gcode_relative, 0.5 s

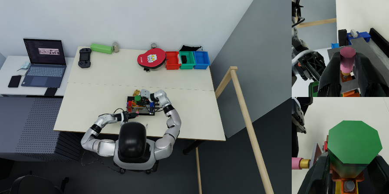R 338 8 156, -3 87 -49, 100 4 1, 41. L 246 11 131, 27 -93 -26, -1 26 -96, 17. Camera -155 -40 1126, 48 0 -88, 3 -100 2

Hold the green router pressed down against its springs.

T1 G91 G1 X0.0 Y0.0 Z0.0 A0.0 B0.0 C0.0 S0.0
T2 G91 G1 X10.4 Y0.1 Z0.1 A0.0 B0.0 C0.0 S0.0
